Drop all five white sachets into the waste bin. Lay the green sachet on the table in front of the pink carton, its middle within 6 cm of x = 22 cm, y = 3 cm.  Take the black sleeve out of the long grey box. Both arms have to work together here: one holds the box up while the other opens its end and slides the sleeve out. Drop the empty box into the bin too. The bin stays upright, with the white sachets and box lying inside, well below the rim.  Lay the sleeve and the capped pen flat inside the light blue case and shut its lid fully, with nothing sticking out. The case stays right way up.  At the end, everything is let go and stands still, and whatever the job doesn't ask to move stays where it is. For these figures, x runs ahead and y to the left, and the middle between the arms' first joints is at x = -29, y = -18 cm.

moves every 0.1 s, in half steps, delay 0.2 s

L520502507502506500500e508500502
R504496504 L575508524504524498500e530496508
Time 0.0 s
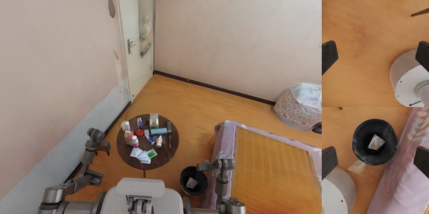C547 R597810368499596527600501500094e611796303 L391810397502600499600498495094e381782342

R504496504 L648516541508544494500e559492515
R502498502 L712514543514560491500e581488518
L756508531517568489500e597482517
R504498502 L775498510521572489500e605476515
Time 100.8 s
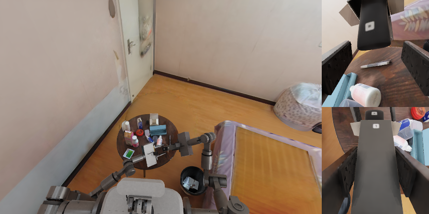C547 R535783401445580524486462592037e592779336 L517793404584525549522566428058e397800314

hold
L498496496
L496492494
L496492496
L498492496
L498492496
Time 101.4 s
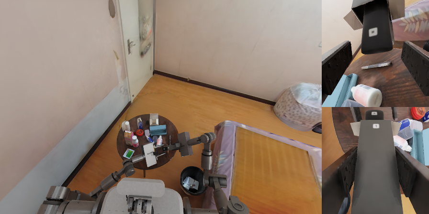C547 R535783401445580524486462592037e592779336 L517791403584524548522566428058e397800314

L498494496
L498496496
L496496496
L498496496e488498507
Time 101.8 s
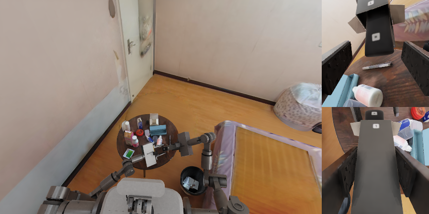C547 R535783401445580524486462592037e592779336 L516790402584524548522566428058e397800314

L498496498e490498506
L500496500
L502496500
L504498500
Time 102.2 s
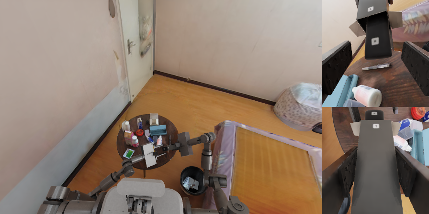C547 R535783401445580524485462592037e592779336 L517789401584524548523565428058e396800314

L504498500
L502498500
L504496500
L504496500
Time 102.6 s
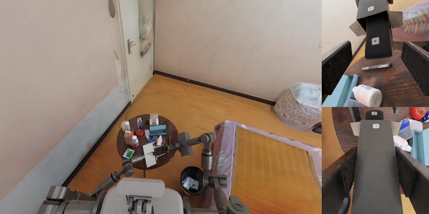C547 R535783401445580524485462592037e592779336 L517789401584525548522565428058e396800314

L504498500
L504498500
L504498498
hold
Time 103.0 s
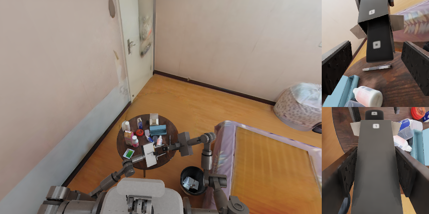C547 R535783401445580524485462592037e592779336 L517788401584525548522566428058e397800314

Le492498506
Le492498506
hold
hold
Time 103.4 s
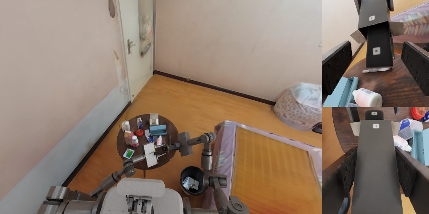C547 R535783401445580524485462592037e592779336 L519787400584524548523565428058e398800314

hold
R500500500500500500505 L502502500500500500495
L504504500502500500495
L504502500502500500490
L502502500500500500490
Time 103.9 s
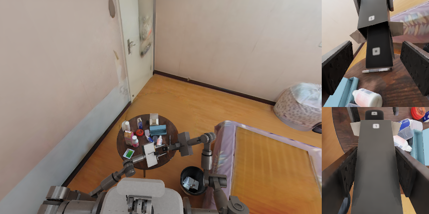C547 R535783401445580524485462592038e592779336 L519787401584524548523565428056e397800315

L500500500500500500490
L500500500500500500490
L500500500500500500490
L500502500500500500490
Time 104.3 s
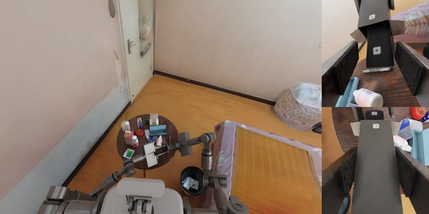C547 R535783401445580524485462592038e592779336 L519787401584524549523566428041e397800315

L500500500500500500490
L500498500500500500490
L500500500500500500490
L500500500500500500495
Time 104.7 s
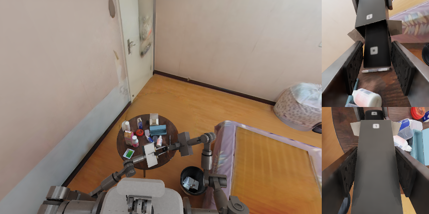C547 R535783401445580524486462592038e592779336 L519788401584524548523565428031e397800314

L500500500500500500495
R512496501 L488504501500500500495
R522492501 L476506499500500500505
R516494501 L482504499
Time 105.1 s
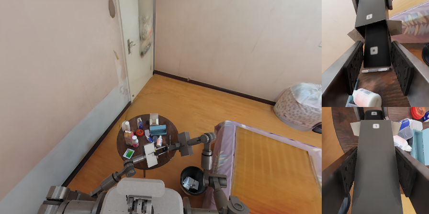C547 R535783401445580524486463592038e592779336 L519788401584524548523565428031e397800314

R516496503 L484506501
R520494501 L482504499
R522494501 L480506499
R518496501 L486504499
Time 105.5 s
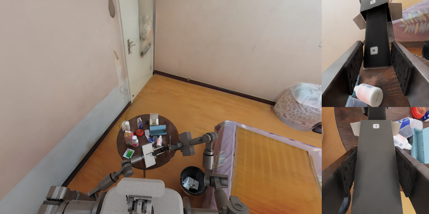C547 R538782401445580523485463591038e594779336 L515788401584524548522567429031e393800314

R516496501 L494502498
R514494501 L496500500
R514494501
R512496501
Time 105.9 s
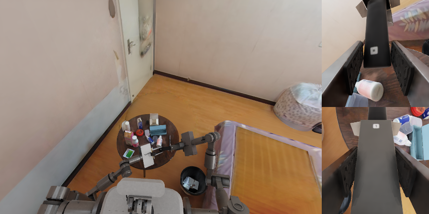C547 R542781401445580523485463591038e597778337 L512789400584524549522567429031e391800314

R512496501
R510496502 L500500500
R506498502
R506498502
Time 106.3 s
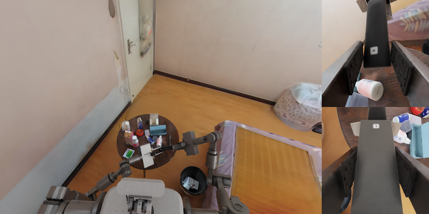C547 R544780401445580523485463591038e598778337 L512789401584524549522567429031e390800314

R508498502
R508498502 L500500498
R506496502 L500498498
R506498500
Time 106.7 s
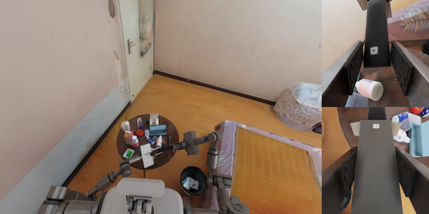C547 R546779401445580524485463591038e599777337 L512789400584524549522567429031e390800314

R506498500
R506498502
R506498502
R504498502
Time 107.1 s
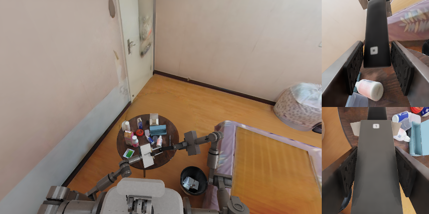C547 R547779401445580523485463591038e600777337 L512789400584524549522567429031e390800314

R504498500 L500498500
R504498500
R504498502 Le508502494
R504498502 Le508502494
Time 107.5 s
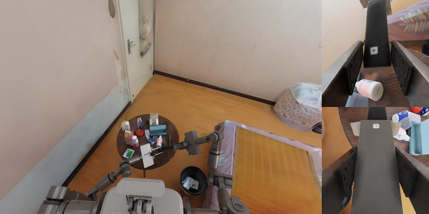C547 R548779401445580523485463592038e601777337 L512789400584524549522567429031e390800314

R506498502 L500500500
R506498500 L502498500
R504498500 L502498500
hold
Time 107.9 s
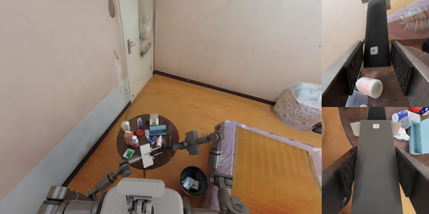C547 R549778401445580523485463591038e601777338 L511790401584525549522567429031e390800313

hold
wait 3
R506522504496506502500e501512486
R518578507488522505500e508542450
R534640500482536507500e513572407
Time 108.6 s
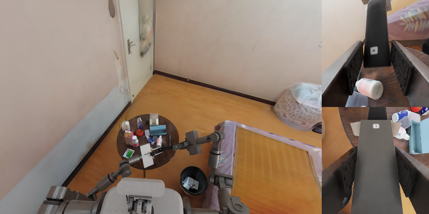C547 R550779401445580524485463592038e602778335 L511789401584524549522566429031e391800313

R547674488480542507500e516580381
R553666475480540503500e514566385
R539612476486526501500e508540421
R515546487494508500500e502514468
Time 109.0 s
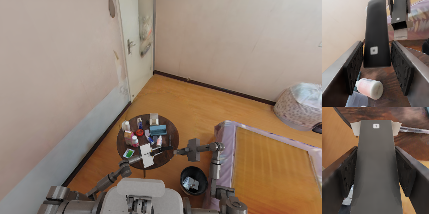C547 R557807401448581528512474596038e604790319 L511789401584524549522566429031e391800313

R504508496
hold
hold
hold
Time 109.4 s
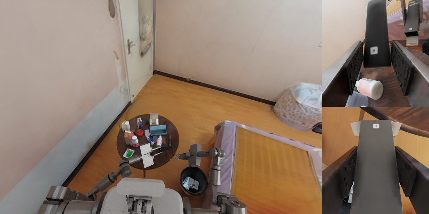C547 R561818398450582528519479596038e605794310 L511789400584524549522566429031e391800313

R502514504500502502500e500504494
R513552513496508506500e501510480
R527602517492514508500e502516464
R543650510491518510500e503520448
R560688493489524511500e505522436
R574712466486530505500e507520432
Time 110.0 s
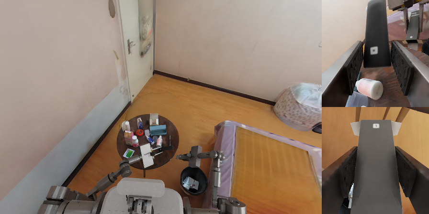C547 R564829402448580529525482595038e605796307 L511789400584524549522566429031e391800313

R581714438486528499500e505518434
R576694418486524497500e503514442
R562654421486520495500e504508456
R539592444492512494500e503504474
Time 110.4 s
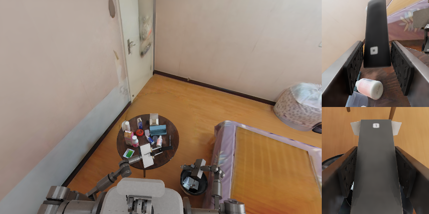C547 R581878393453582532546492588038e606800292 L511789400584524549522566429031e391800313

R515532477e501502488
R502506496
hold
hold
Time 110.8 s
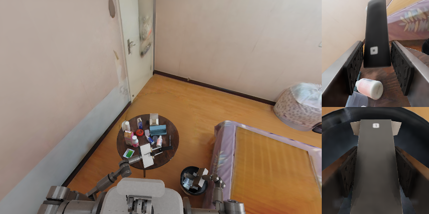C547 R588895383457585531552495585038e607801286 L511789400584524549522566429031e391800313

hold
R500500500500500500514
R500500500500500500514
hold
hold
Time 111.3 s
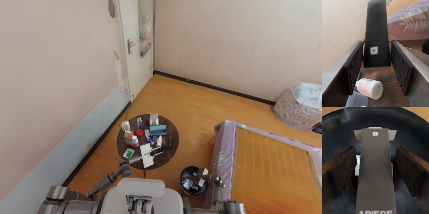C547 R588895383457585531553495585049e607801286 L511789400584524549522566429031e391800313

hold
hold
hold
hold
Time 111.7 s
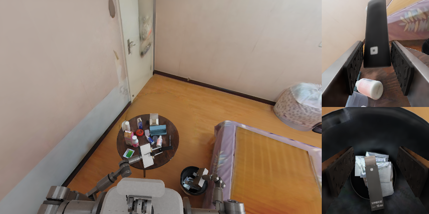C547 R588894383457585531553495585051e607801286 L511789400584524549522566429031e391800313

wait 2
L501506512498500504500e504496510
L500518544495498512500e510482546
L496524586489498521500e516460589
L490522617485496527500e522438621
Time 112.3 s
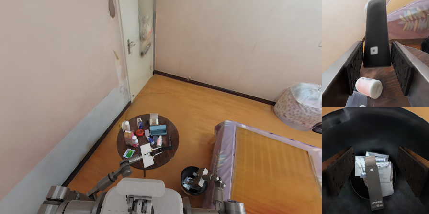C547 R588894383457585531553495585051e607801286 L511790401584526548521566428031e391800314

L481506633481494529500e527416635
L469484636479494529500e529396637
L464460622479492525500e526388625
L465446596481492521500e523392603
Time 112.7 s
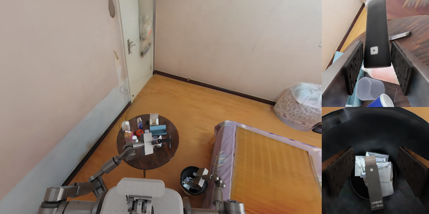C547 R588894383457585531553495585051e607801286 L509796424575547546511560421031e396788337

L471448568485494515500e518410573
L484462539492496506500e510444542
L497482514e505480514
hold
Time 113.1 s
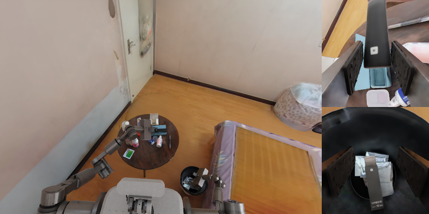C547 R588894383457585531553495585051e607801286 L501786446563565542507549413031e401765360

hold
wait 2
L496508506498500502500e502494504
L489534523492498504500e508484510
L480560539486494507500e513472515
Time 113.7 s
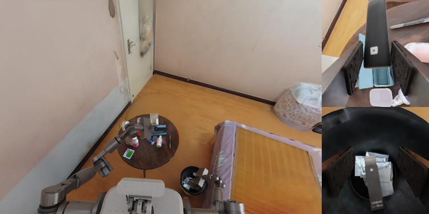C547 R588894383457585531553495585051e607801286 L501786447563566542507548413031e402762362

L472572545484492509500e517464519
L470570542484494509500e517462519
L471558529486494507500e515468517
L481534517490494502500e508480510
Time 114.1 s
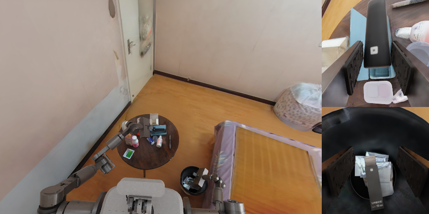C547 R588894383457585531553495585051e607801286 L495800454557574537508539408031e404758364

L494512506e504492504
hold
hold
hold
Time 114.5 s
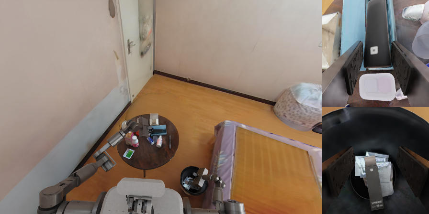C547 R588894383457585531553495585051e607801286 L492807458554577534510534406031e406754366

hold
L502504502
L504508504
L504508504500502502500
L504508504
L504506504e492486508
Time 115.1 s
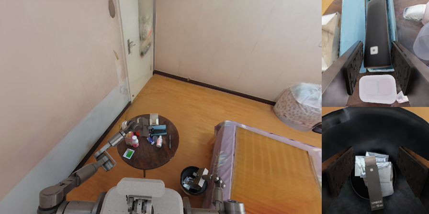C547 R588894383457585531553495585051e607801286 L492807458554577534510534406031e406753366

L504504502e489486511
L500504504
L502506504
L502506502
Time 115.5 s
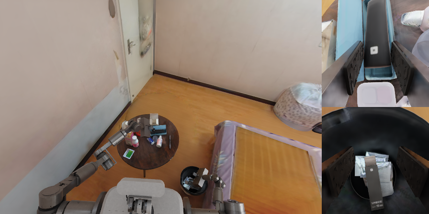C547 R588894383457585531553495585051e607801286 L495808458555577533509534406031e407750368

L502504500
L502502502
L502504502e494486508
L502504502e493484510
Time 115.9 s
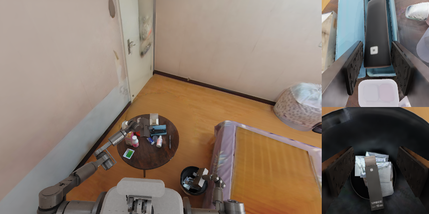C547 R588894383457585531553495585051e607801286 L494809459554577533510534406031e407750368

L500504502
L500504502500502502500
L502504502
L502502502
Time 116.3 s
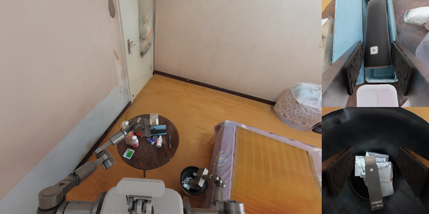C547 R588894383457585531553495585051e607801286 L495810459554577533509534406031e407748369

L502502502
L502504502
Le494490506
Le492490506
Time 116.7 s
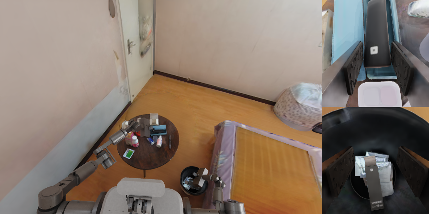C547 R588894383457585531553495585051e607801286 L495811460553578533508534406031e407747370

hold
hold
hold
hold
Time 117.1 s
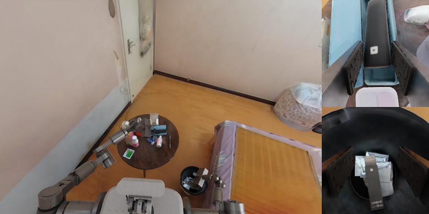C547 R588894383457585531553495585051e607801286 L497811459554577532507534406031e407746370

hold
L498508500
L496516500
L496514498
L500506498500500500514
L500502500500500500507
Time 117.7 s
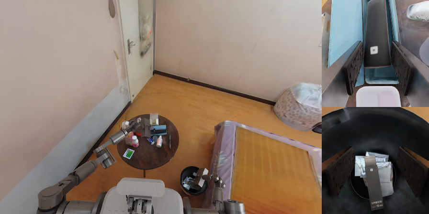C547 R588894383457585531553495585051e607801286 L496812459554577533508534406031e407746370

hold
hold
hold
hold
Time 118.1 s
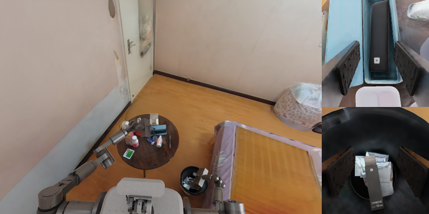C547 R588894383457585531553495585051e607801286 L496812460555577533508534406039e407746370

hold
L500488498
L502476494
L500484496
L500486496
L502478492e482494505
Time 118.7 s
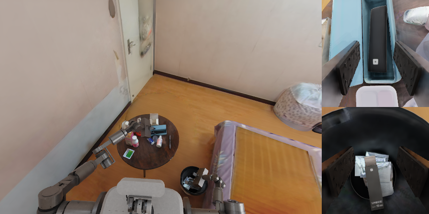C547 R588894383457585531553495585051e607801286 L497810459555577533508534406039e406746370

L502474490e482494505
L498482494
L500494498
hold
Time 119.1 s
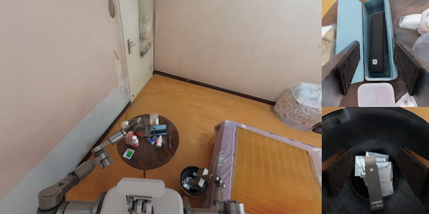C547 R588894383457585531553495585051e607801286 L496806457555577532508534406039e403746371

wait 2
L502504508502498498495
L505508516506494498495
L507508516506494498490
L507510514504496498490
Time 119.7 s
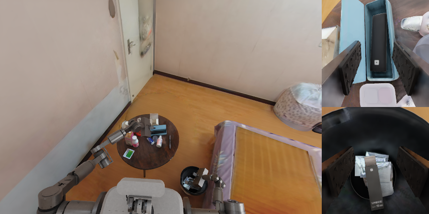C547 R588894383457585531553495585051e607801286 L496806458554576534509535407036e403746371

L505508514504494498490
L504504508502496498490
L504504506502500500490
L506504508500500500490
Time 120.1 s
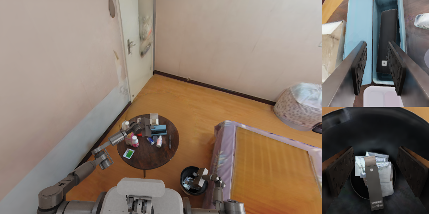C547 R588894383457585531553495585051e607801286 L497808461554575539514538409021e404748370

L506506506500500500492
L506504506500500500494
L504506506500500500495
L506502506
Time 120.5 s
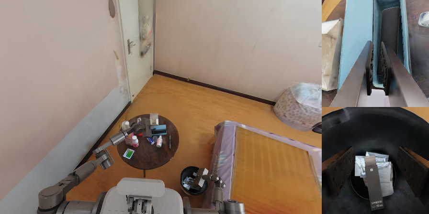C547 R588894383457585531553495585051e607801286 L497810463553575539514538409005e406747370

L506502506
L504504506
L504502504
L502502502
